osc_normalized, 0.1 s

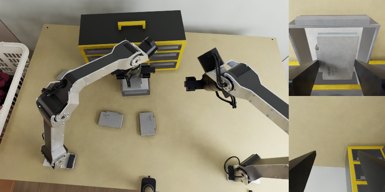R 301 -170 146, 42 6 -91, -14 99 0, 77. L 348 93 84, 26 4 -96, -13 99 1, 59. Camera -45 22 794, 40 3 -92, 7 -100 0

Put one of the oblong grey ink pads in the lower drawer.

[0.000, 0.000, 0.000, 0.000, 0.000, 0.000, -0.76, 0.002, -0.003, -0.033, 0.000, 0.000, 0.000, -0.22]
